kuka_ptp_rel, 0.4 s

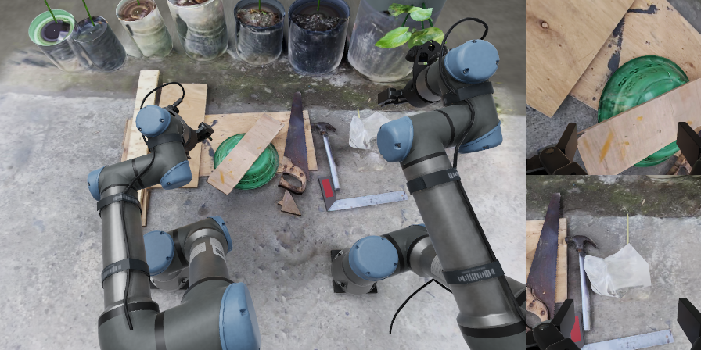R joints -73 -54 -113 -77 82 14, 374 -360 413, 45 -1 -89, 1 -100 2, 88. L joints -69 -52 -140 -61 74 -22, 346 216 212, 36 -15 -92, 58 -74 35, 87. Camera -196 4 1071, 46 0 -89, 2 -100 1

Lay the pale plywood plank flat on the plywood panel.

L: PTP_REL {A1 -6.08, A2 0.24, A3 -7.79, A4 6.04, A5 1.09, A6 -16.15}
